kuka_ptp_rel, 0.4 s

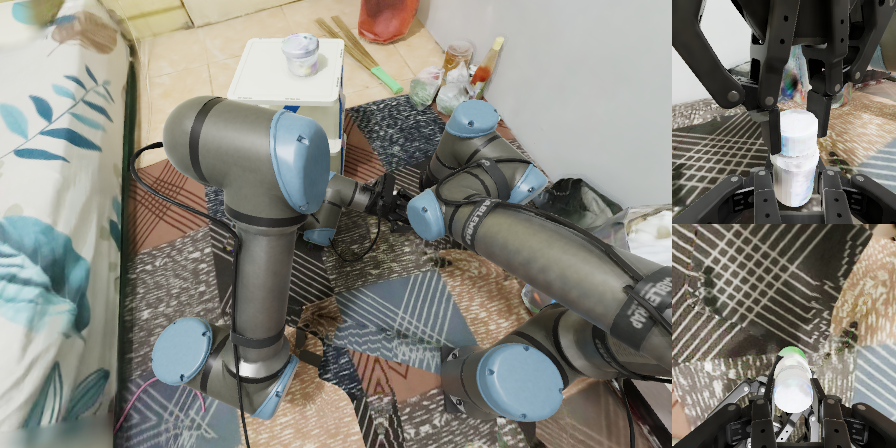R joints -55 -82 -129 -58 91 107, 386 -190 126, -1 0 -100, -95 -31 1, 38. L joints -104 -128 -125 2 20 71, 386 -194 79, -14 -95 -29, -99 15 0, 38. Camera -20 -12 790, 47 8 -88, 9 -100 -4

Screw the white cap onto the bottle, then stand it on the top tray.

R: PTP_REL {A1 0.45, A2 0.22, A3 -0.37, A4 0.48, A5 -0.78, A6 32.90}
R: GRIP(0.0)
L: GRIP(0.0)
